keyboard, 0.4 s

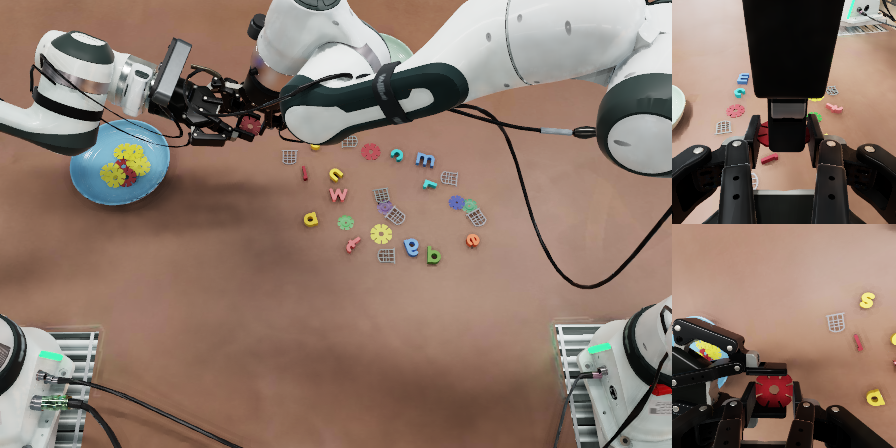R -144 888 600, -34 94 7, 92 35 -19, 39. L -147 900 602, 92 34 -19, -20 -1 -98, 39. Camera 1083, 0 91 42, 100 0 0

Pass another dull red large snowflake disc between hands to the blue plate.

R> d1 f1 s1 z14 L> a1 f1 w1 x39
